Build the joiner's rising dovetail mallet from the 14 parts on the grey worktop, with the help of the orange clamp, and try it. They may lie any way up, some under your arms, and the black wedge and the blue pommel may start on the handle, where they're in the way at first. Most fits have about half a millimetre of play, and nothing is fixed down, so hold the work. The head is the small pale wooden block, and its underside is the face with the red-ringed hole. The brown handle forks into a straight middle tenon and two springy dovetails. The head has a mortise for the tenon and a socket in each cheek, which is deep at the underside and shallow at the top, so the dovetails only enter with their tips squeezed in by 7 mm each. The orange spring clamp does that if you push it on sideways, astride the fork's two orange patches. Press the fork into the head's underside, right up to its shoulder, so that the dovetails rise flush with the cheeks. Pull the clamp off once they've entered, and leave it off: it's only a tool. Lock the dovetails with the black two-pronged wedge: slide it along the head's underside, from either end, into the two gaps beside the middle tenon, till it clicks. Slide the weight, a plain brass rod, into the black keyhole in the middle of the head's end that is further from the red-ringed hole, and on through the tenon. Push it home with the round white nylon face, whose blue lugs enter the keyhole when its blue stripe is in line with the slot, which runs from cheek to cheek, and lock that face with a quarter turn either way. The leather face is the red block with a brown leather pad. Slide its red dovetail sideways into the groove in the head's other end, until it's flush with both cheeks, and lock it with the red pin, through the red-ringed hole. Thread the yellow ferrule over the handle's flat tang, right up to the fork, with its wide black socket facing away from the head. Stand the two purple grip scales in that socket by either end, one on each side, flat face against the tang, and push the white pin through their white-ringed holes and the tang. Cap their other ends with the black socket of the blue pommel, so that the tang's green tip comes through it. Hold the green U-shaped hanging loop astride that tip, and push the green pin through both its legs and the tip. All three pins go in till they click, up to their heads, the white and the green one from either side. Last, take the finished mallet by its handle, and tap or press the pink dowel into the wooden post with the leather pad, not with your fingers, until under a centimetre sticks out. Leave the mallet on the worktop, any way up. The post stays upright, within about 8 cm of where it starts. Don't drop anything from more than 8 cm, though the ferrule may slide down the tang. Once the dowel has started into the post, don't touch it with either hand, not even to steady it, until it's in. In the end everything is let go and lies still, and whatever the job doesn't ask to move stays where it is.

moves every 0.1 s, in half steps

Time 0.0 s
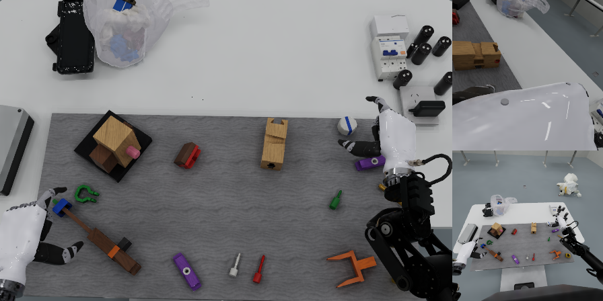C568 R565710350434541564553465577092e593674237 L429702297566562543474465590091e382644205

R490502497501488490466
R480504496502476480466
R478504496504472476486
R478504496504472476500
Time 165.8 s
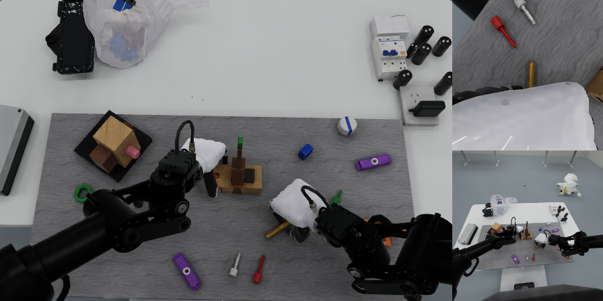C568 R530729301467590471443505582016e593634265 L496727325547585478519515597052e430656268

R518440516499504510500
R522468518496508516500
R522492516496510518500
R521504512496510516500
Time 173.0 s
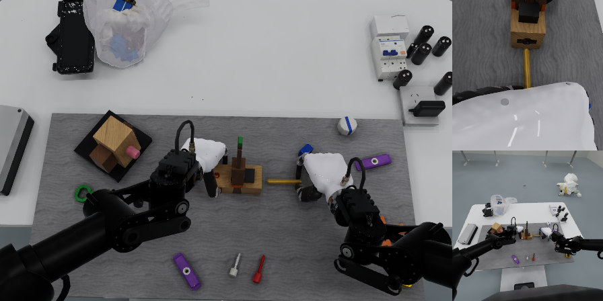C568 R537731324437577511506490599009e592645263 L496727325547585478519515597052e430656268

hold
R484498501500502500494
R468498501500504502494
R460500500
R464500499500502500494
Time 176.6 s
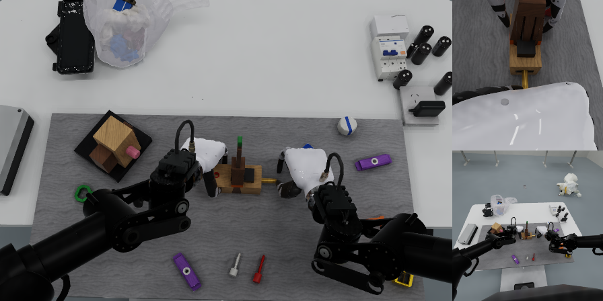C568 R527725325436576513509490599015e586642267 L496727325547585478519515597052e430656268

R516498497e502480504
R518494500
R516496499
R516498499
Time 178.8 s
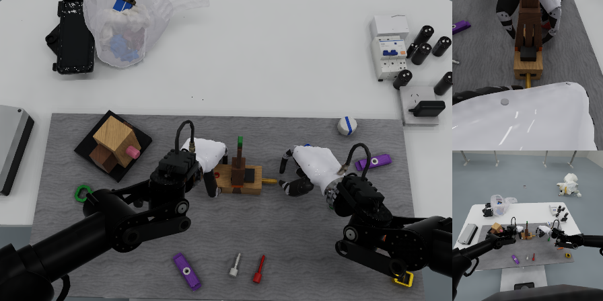C568 R527723324423564505506499600015e593640264 L496727325547585478519515597052e430656268

hold
hold
hold
R492514503
R488526503
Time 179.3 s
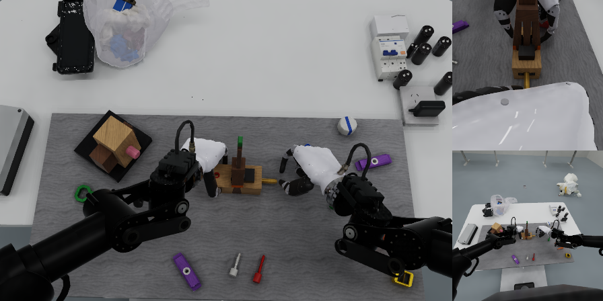C568 R527724325423563505506500600015e592641264 L496727325547585478519515597052e430656268

R484528499
R486522499
R488518499
R490516499
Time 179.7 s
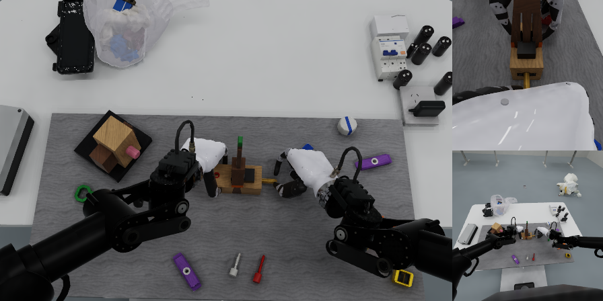C568 R525728325422563505506500600015e590645265 L496727325547585478519515597052e430656268

R490514499
R490514499
R492514499
R494512499
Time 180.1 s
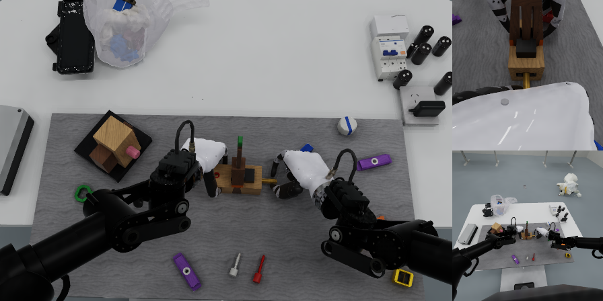C568 R524731325422563505506500600015e588647265 L496727325547585478519515597052e430656268

R496508498500500500483
R496502498500500500483
R498500498500500500494
R498502500500500500494
R498502500500500500494
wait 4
R500498498510500497494
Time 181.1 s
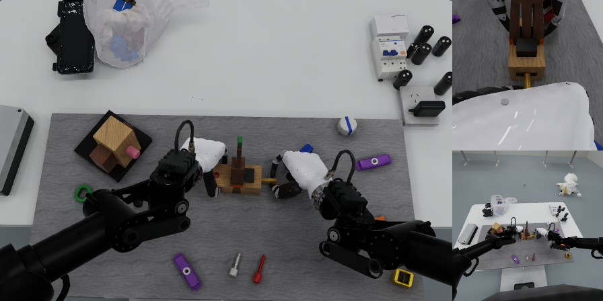C568 R523731325423563506507498600010e587648265 L496727325547585478519515597052e430656268

R500498498520502496494
R500498498514502497494
hold
hold
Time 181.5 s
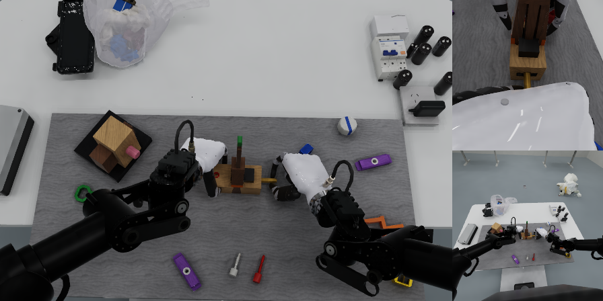C568 R523731325424564512508491599010e587649265 L496727325547585478519515597052e430656268

hold
hold
R494500501
R490500501
R486500501
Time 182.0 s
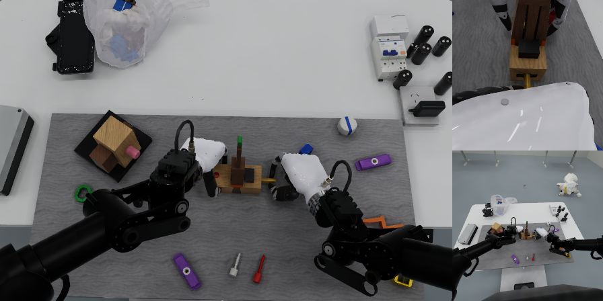C568 R523731325424564512508491599010e586649265 L496727325547585478519515597052e430656268

R482500502
R480498500e498514496
R484498499e501514494 L504500498
R488498497 L506500495
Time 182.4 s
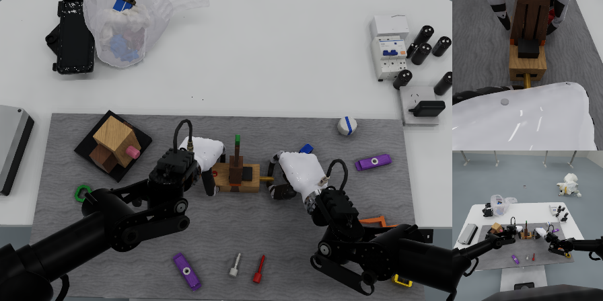C568 R522731326425565513509490599010e586650265 L495727326547586479518514597052e430656268

R487498495 L508500495
R487498495 L508500495
R487498495 L508500495
R487498495 L508500495
R487498495 L508500495
R487498495 L508500495
R487498495 L508500495
R487498495 L508500495
R487498495 L508500495
R487498495 L508500495
R487498495 L508500495
R493482495498496502514 L508500495
R499464494498496502514 L508500495
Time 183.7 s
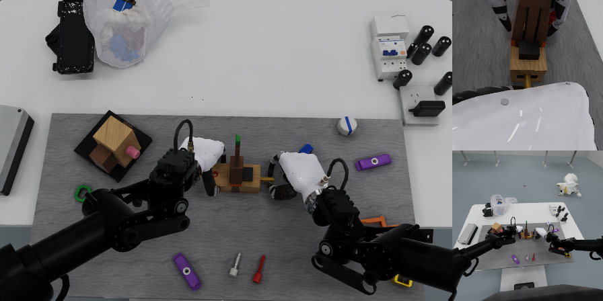C568 R521730325424565511507491599012e587649265 L496727326547586478518515597052e430656268

R514466499500498504511 L506500497
R535478505
R534490501
R518494500
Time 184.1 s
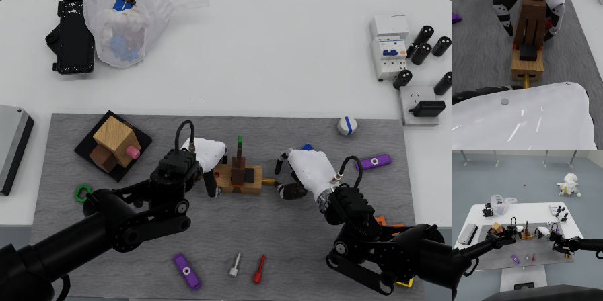C568 R526726324424564511507491599015e592646263 L496727325547585478519515597052e430656268

R516494502
R516492501e519502486
R520492502e519504484
R518496500
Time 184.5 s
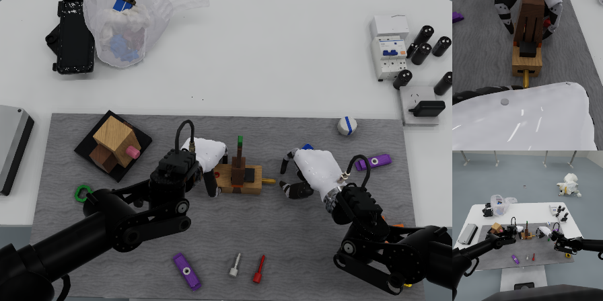C568 R529725324424564511507491599015e594646261 L496727325547585478519515597052e430656268

R516494502
R516494501
R514494501
R508496501
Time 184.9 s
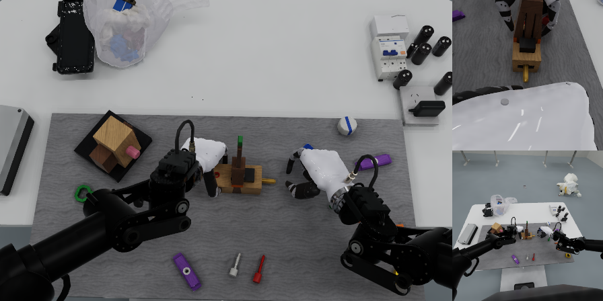C568 R531724324424564511507491599015e596645260 L496727325547585478519515597052e430656268

hold
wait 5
R492498501496500500500
R486496501492498501500
R482494504494498501500
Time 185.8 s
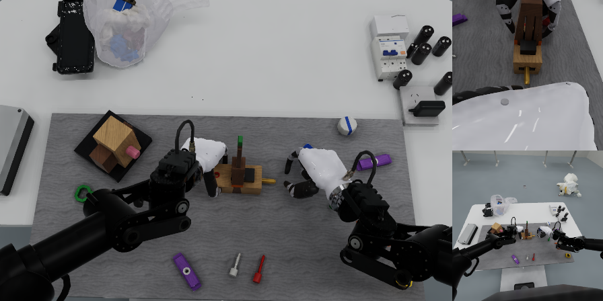C568 R530723324423564508506495600016e596644261 L496727325547585478519515597052e430656268

R484494503494500501500
R484496501492500503500
R484496503494500503500
R490496503
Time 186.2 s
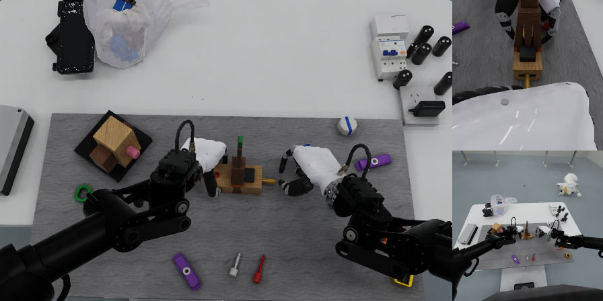C568 R527723324423563506506499600016e594644262 L496727325547585478519515597052e430656268

R494498503
hold
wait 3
R492514501
R488526501
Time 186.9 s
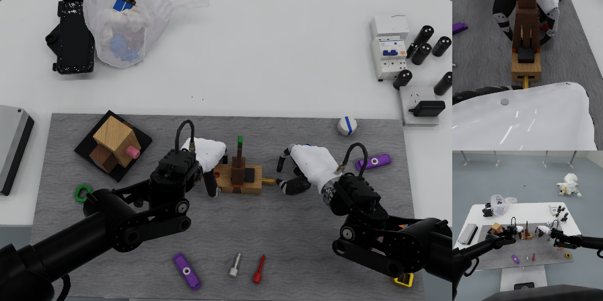C568 R526723325423563506507499600016e593644262 L496727325547585478519515597052e430656268

R486530497
R490526497
R492520497
R494518499
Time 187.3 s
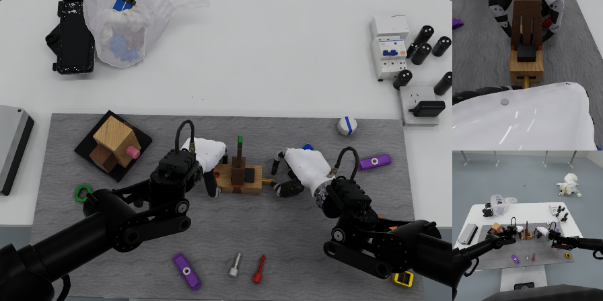C568 R524728325422563506507499600016e590648263 L496727325547585478519515597052e430656268

R494516499
R494516499
R494516499
R496514496
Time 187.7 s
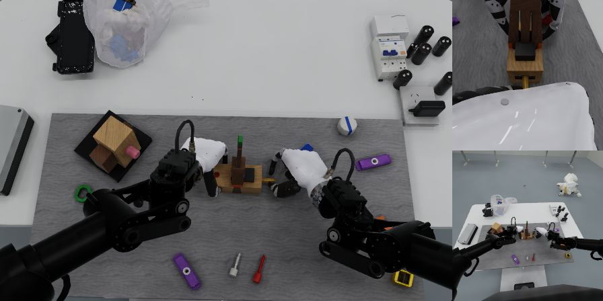C568 R523730326422563506507499600016e589650264 L496727326547585478519515597052e430656268

R497510494498498498482
R497510492498498498482
R500508496
R500506496
R500506496
R502506496
R502506496
R500506496
R500506496
R502506496
R502506496
R500506496
R500506496
R502506496
R502506496
R500506496
R500506496
R502506496
R500502496510500497497
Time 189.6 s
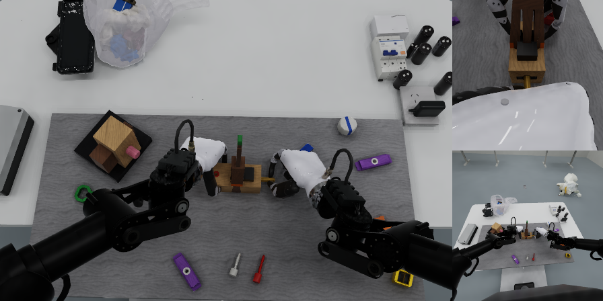C568 R522731325423563507506497600007e588650264 L496727326547586478518515597052e430656268

R500498496520500494497
R500500496514500497497
hold
hold
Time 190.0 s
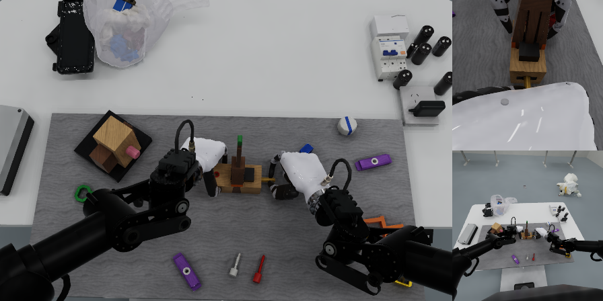C568 R522730325424564511507490599006e588651263 L496727326547585478519515597052e430656268

hold
hold
R496502498
R492502499500502500498
R486502499
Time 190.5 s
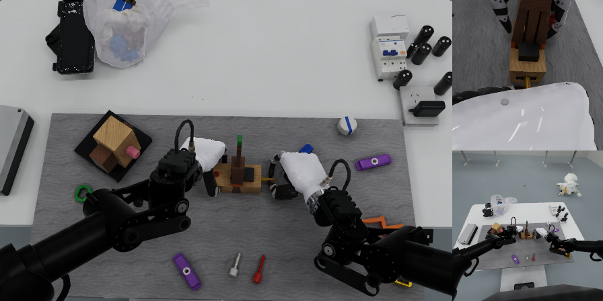C568 R522730325424564513508490599005e588651263 L496727326547586478519515597052e430656268

R482500500
R486500497
R488500497 L504500498
R487500495 L504500498
R489500495 L504500498
R489500495 L504500498
R489500495 L504500498
R489500495 L504500496
R489500495 L504500496
R489500495 L506500497
R490500497 L506500497
R490500497 L506500497
R489500495 L506500497
R489502495 L506500497
R495484494498498502519 L506500497
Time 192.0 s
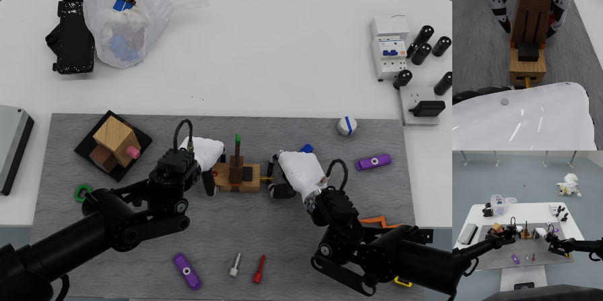C568 R521730325424564513508490599006e587651264 L495727326547586478518515597052e430656268

R502466496498498502519 L506500497
R520468498500500500512 L504500498
R534480503 L496500504
R532488501 L494500505
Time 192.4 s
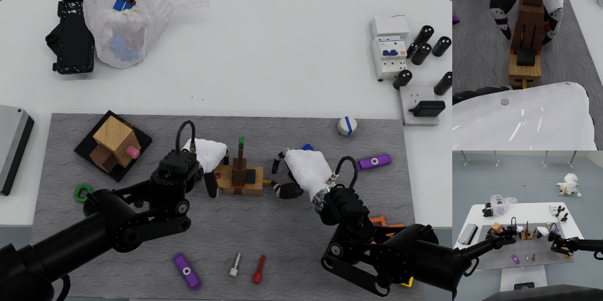C568 R524725325424564512508490599015e591648263 L497727325547585477520515597052e430656268

R520492500 L496500504
R516494501 L496500504
R516494499 L496500504
R518494500e517500486 L496500502
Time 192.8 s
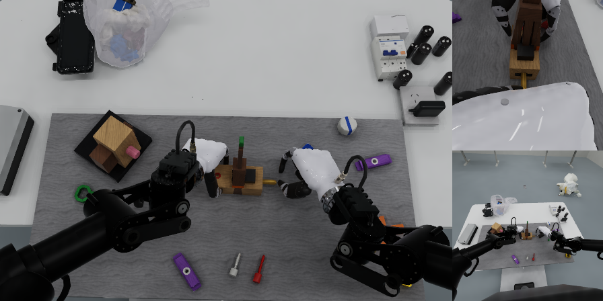C568 R528724325424564512508490599015e594646262 L497727325547585477519515597052e430656268

R516494499e517502486 L496500502
R518496498
R518496500
R512496501
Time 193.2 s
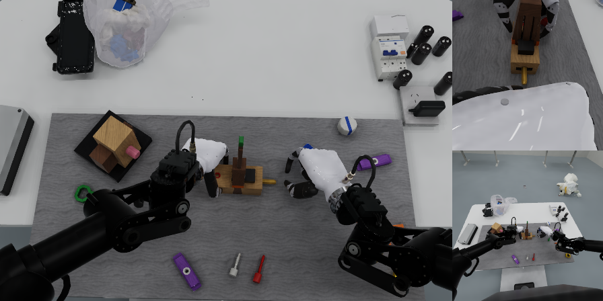C568 R531723324424564512508490599015e596646260 L496727325547585477519515597052e430656268

R506496501
hold
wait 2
R496496500494500503500
R488496501490498503500
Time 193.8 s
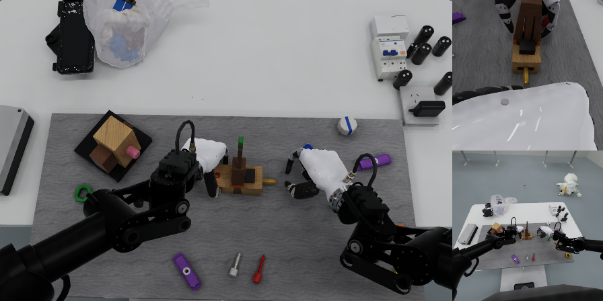C568 R530723324424564510508493599015e596646260 L496727325547585478519515597052e430656268

R486496505492498503500
R484496503492500503500
R484496501490500501500
R490496503
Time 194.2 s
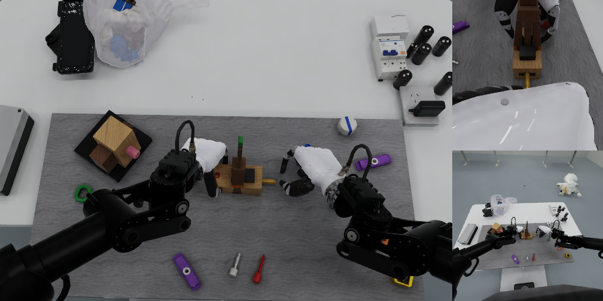C568 R528723324423563506507500600015e595645261 L496727325547585478519515597052e430656268

R496498504
hold
hold
hold
R492514501
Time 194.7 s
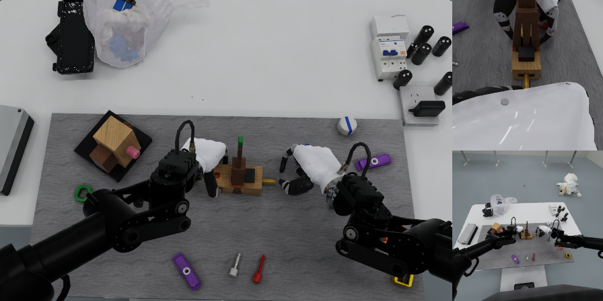C568 R527723325423564506507500600016e594645261 L496727325547585478519515597052e430656268

R486526501
R486528499
R490524499
R492520499
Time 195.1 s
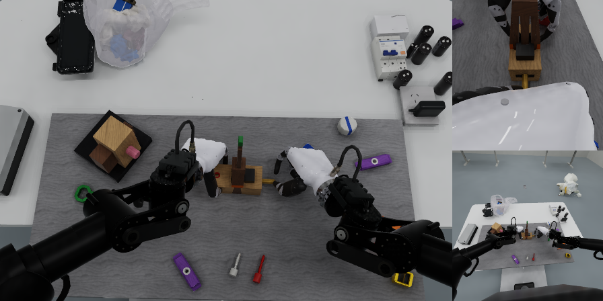C568 R525727325423563506507500600016e592648262 L496727325547585478519515597052e430656268

R494516499
R494516499
R494516499
R494516499
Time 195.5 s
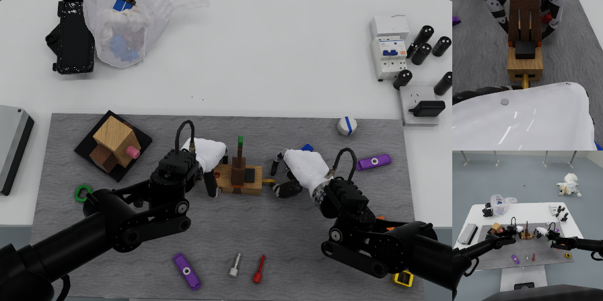C568 R523730325423563506507500600016e590650263 L496727325547585478519515597052e430656268

R496512498
R497510494500500500482
R499510494498500500482 L504500498
R502508496 L504502496
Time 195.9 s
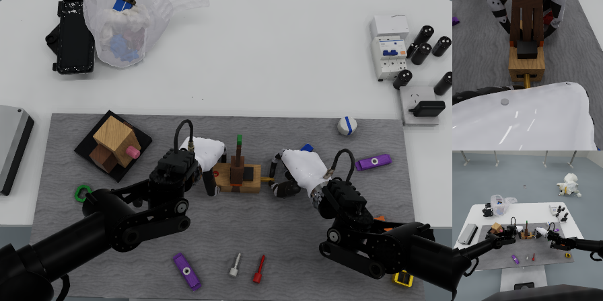C568 R523731325422562506507499600006e589651263 L495727326547586478518514597052e430656268

R504508496 L504500496
R504508496 L504500496
R504508496 L504500498
R504508496 L504500498
R504508496 L504500498
R504508496 L504500498
R504508496 L504500498
R504508496
R504508496
R504508496
R504508496
R504508496
R504508496
R504508496
R504508496
R502502496510500497498
R500498496520500494498
R500500496512500497498
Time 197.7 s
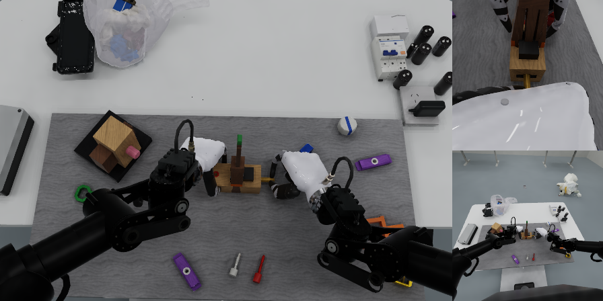C568 R523730325424564511507491599006e589652262 L496727326547585478518515597052e430656268

hold
hold
hold
R508472497504500498499 L500500500500500500519
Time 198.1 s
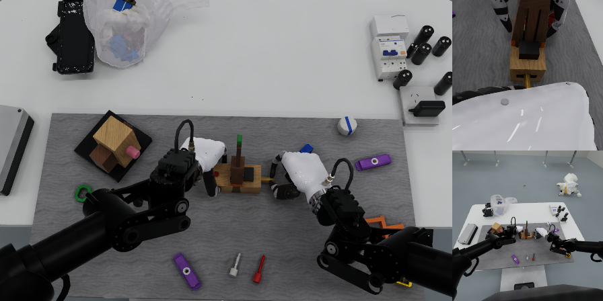C568 R523730325424564512507491599003e590651262 L496727325547585478519515597052e430656268

R518444494508498495499 L500500500500500500519
R516454499506498497500 L498500502500498500515
R532464497509498493500 L493498509502496502505
R549460489515496489500 L493500509
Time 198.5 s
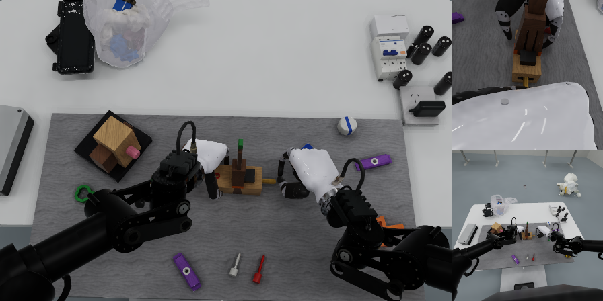C568 R527720324426566514504484599000e595645260 L497727325547585477519516597061e430656268

R559454488519496486500 L495500507
R571450485522498482500 L489470507
R581446482526496479500e557468448 L483442510e471462517
R587444480528496479500e560474436 L457428512508502495500e434456508
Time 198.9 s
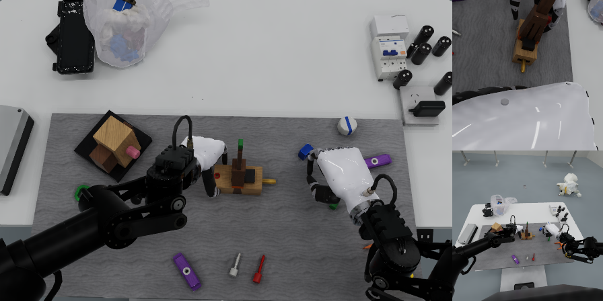C568 R541709321434572523497466594000e605637253 L495721325548585477520515597061e426653269

R588448478526500477500 L433424514517504490500
R573456481522500482500 L416446504519500492500
R559466484517500484500 L415470494518498494500
R553468485515500485500e529492447 L418478488515500493500
